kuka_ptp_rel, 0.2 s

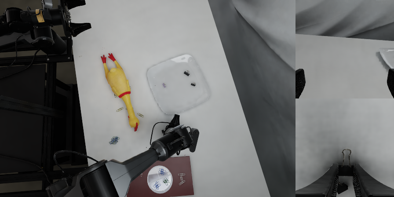R joints 14 128 -89 2 59 42, 405 -189 13, -4 3 -100, -48 -88 -1, 18. L joints 11 1 -1 -3 17 0, 182 309 196, 98 5 -18, 6 -100 5, 100. Camera 319 -160 757, 4 19 -98, 98 -21 0

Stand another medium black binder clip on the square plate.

R: PTP_REL {A1 -0.03, A2 0.17, A3 -3.32, A4 0.14, A5 2.54, A6 13.31}
R: GRIP(0.0)
